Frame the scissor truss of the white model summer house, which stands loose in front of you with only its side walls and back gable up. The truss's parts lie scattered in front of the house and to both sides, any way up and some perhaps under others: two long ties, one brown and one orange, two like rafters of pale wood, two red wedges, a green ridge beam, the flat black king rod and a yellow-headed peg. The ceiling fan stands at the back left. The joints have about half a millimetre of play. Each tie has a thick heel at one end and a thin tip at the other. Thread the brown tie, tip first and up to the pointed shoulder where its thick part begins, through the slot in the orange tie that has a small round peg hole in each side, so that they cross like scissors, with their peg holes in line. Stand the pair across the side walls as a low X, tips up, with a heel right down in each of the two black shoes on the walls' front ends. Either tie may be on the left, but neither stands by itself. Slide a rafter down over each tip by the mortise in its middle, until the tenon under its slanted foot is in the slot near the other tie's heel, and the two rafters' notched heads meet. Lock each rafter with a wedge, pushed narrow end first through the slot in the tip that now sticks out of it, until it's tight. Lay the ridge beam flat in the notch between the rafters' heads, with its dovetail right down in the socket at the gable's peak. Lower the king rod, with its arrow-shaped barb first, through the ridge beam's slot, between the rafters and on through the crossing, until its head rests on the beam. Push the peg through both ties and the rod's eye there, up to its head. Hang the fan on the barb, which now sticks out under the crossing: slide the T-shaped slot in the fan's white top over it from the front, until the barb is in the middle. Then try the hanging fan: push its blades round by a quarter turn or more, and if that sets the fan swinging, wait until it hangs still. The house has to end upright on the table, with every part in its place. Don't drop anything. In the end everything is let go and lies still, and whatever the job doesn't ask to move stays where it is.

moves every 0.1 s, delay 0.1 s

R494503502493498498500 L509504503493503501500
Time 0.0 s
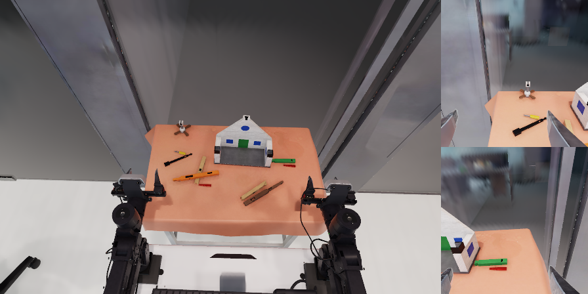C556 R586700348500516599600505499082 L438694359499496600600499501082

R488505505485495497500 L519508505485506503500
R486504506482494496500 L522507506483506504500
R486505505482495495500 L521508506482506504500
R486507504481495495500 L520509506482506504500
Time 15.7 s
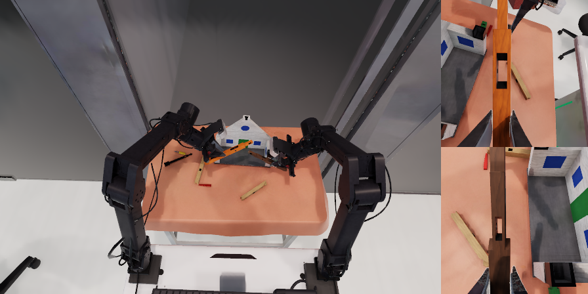C556 R554717379438578505507499600016 L505699376579561498513480403016

L517507510512508494490
L511502507508505496490
L509499507507504496490
L509499506507504496490
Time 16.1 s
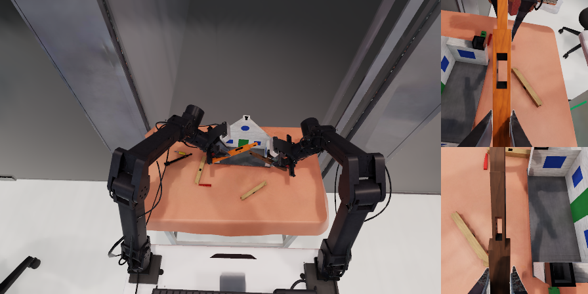C556 R554717379438578505507499600016 L509704379582557497504489401016

L509499506508504496490
L508498506507504496490
L507499505506503497490
L507498505505503497490
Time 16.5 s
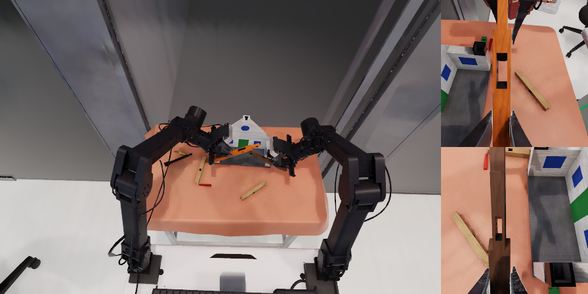C556 R554717379438578505507499600016 L512706381584555496499495400016

L508497505506503497490
L507497505505503497490
L505495504504502497490
L503494503503501498490
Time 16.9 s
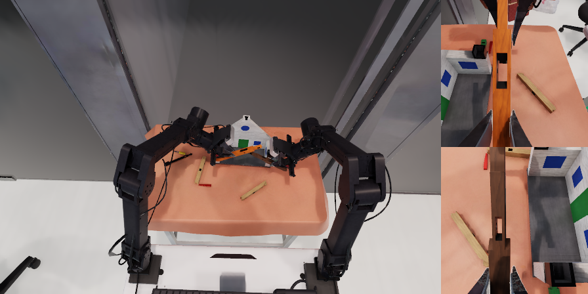C556 R554717379438578505507499600016 L514708381585553495496499400016

L502493503503500498490
L502493502
L501493502
L501493501
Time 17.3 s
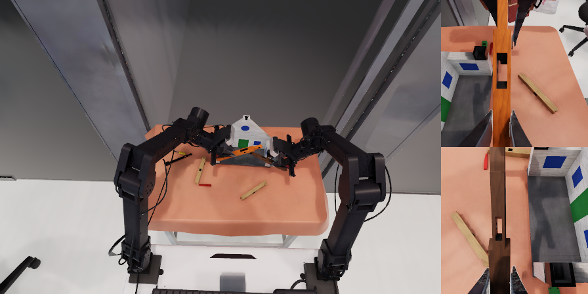C556 R554717379438578505507499600016 L514708382585553496495500400016

L501493501
L501494501
L501496501
L500498501
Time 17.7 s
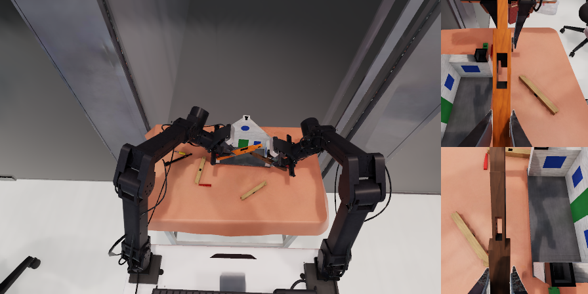C556 R554717379438578505507499600016 L514706382585552496495501400016

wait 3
R500499501 L500498500
R500498502500499500490 L500497500499501501490
R499498501 L500498500
R497499500 L499502498
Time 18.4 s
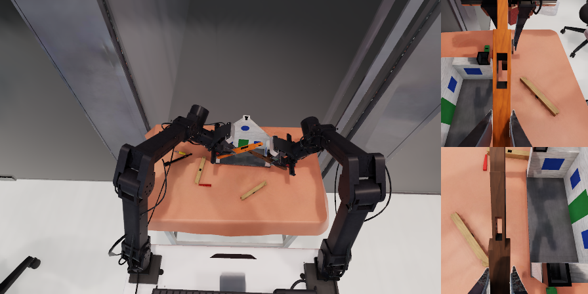C556 R554716379438578505506498600016 L515704383586551497495502400016

R497500499 L499506498
L499506498
L499505499
L499504499
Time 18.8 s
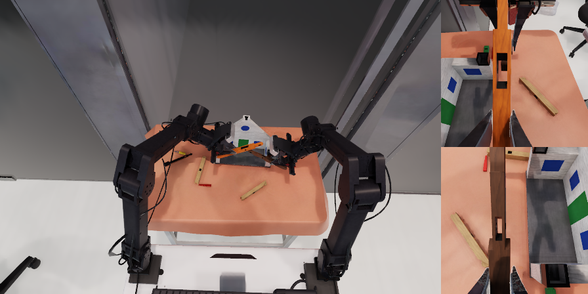C556 R554715379438578505506498600016 L515704382585552496494501400016

L499503499
hold
hold
hold
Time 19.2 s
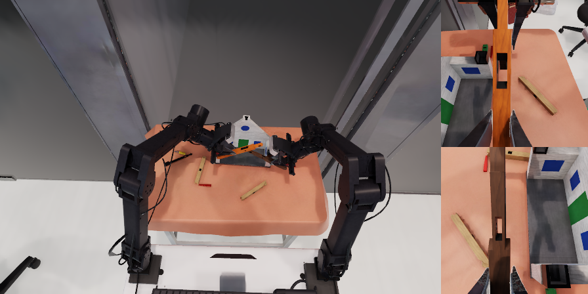C556 R554715379438578505506499600016 L514705382585552495494501400016

R499500500
R497500500 L500501500
R496499500
R496498501
R497497502
R497497502
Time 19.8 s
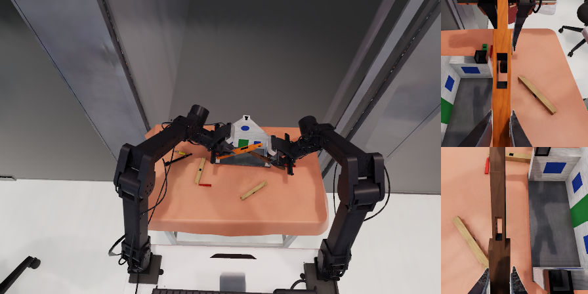C556 R552715379438578504506500600016 L514705382585552495494500400016

R496496501
R494495501
R496496502
R496495502
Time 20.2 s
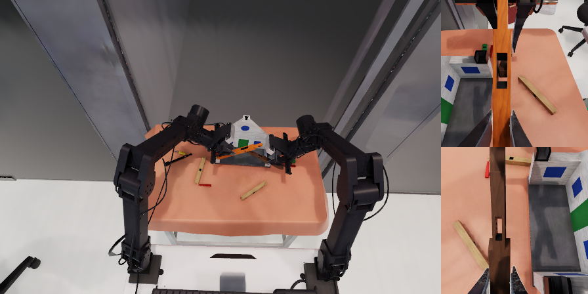C556 R550714379437578503506500600016 L514705382585552495494500400016

R496494502
R496495501
R497495501
R496495501
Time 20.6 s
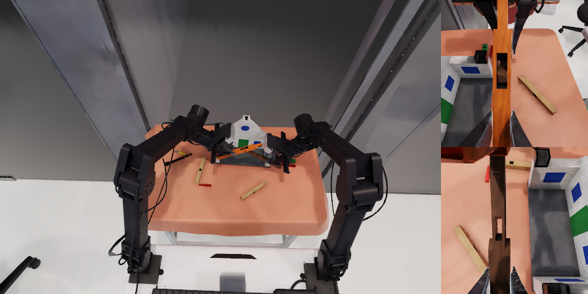C556 R548713379437578503506501600016 L514705382585552495494500400016

R497495502
R496494502
R496494501
R498496501
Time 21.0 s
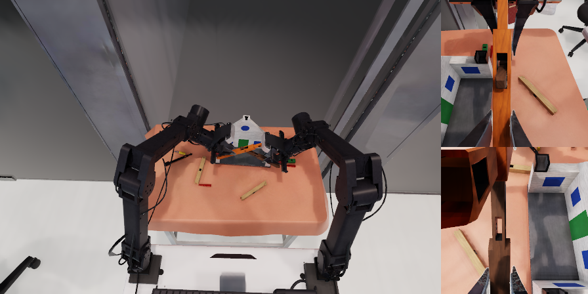C556 R546712380437578503506500600016 L514705382585552495494501400016

R497495501
R496494501
R496495501
R497495501
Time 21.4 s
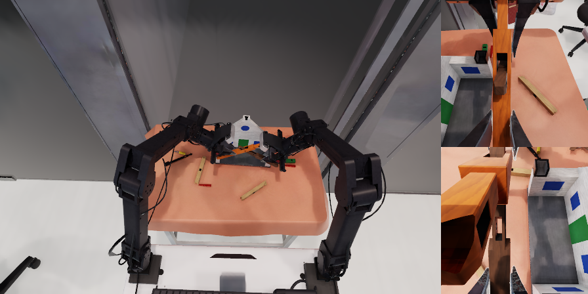C556 R544710380437578503506500600016 L514705382585552495494501400016

R496494501
R496494501
R496494501
R493493501
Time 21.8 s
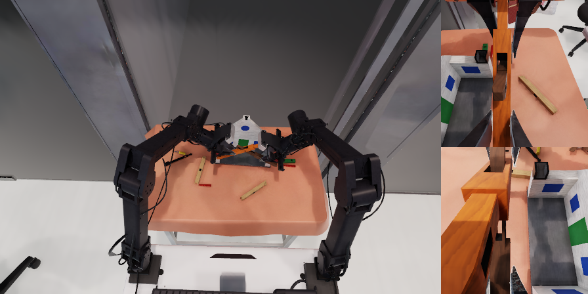C556 R543710380438579504506501600016 L514705382585552496494501400016

R492492501
R491491501
R489489500501498502490 L502500498
R500500500500500500490 L500500500500500500490
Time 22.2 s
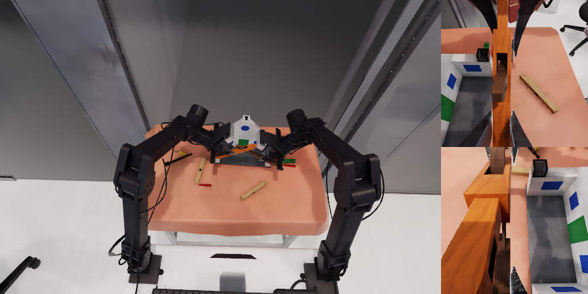C556 R543709380441581504508501600016 L514705383585553496495501400016

R500500500500500500490
hold
hold
hold
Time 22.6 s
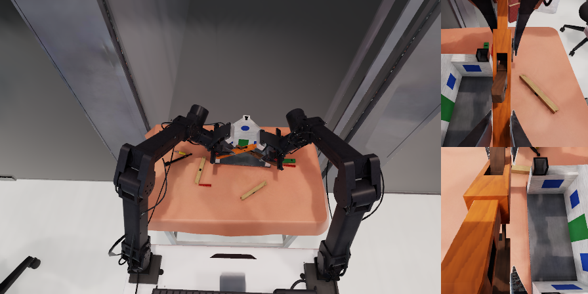C556 R543709380442581503508501600016 L514705383585553496495501400016

R501500501502499502490 L500500499
R504501501503498505490 L501500499499501499490
R504501501504498506490 L501500499
R504501501503499503490
R505500502
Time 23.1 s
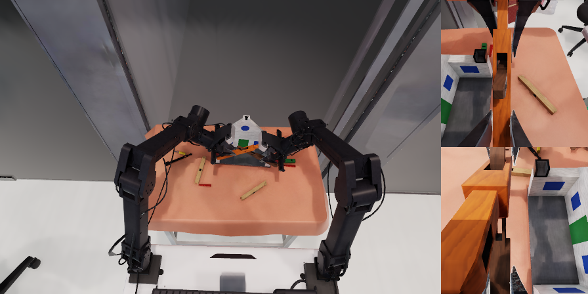C556 R544710380438578503506501600016 L515706382585552495494500400016

R504499501
R503499501
R502499501
R502498501
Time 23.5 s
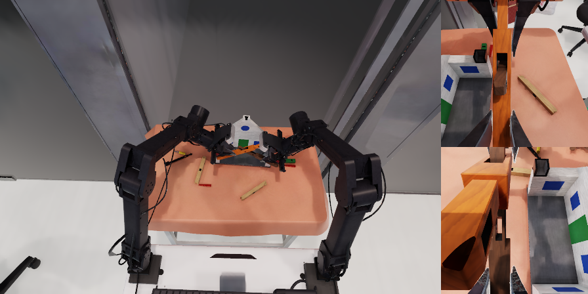C556 R545711380438578504506500600016 L514706382585552495494500400016

R502498501
R502499501
hold
hold
hold
